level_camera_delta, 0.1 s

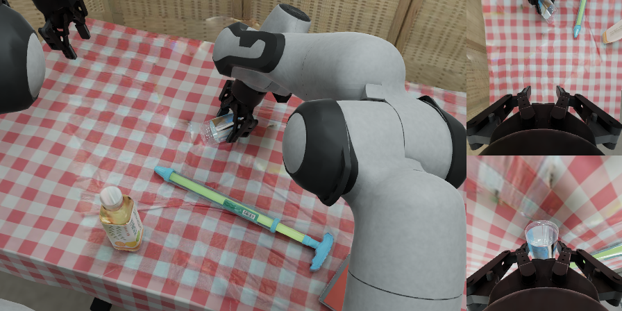R -16 894 688, -41 90 -16, 36 0 -93, 61. L -343 724 790, 17 98 -5, -27 0 -96, 58. Camera 927, 0 83 56, 100 0 0

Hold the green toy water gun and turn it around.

R500501500500500499459 L500500500500500500501
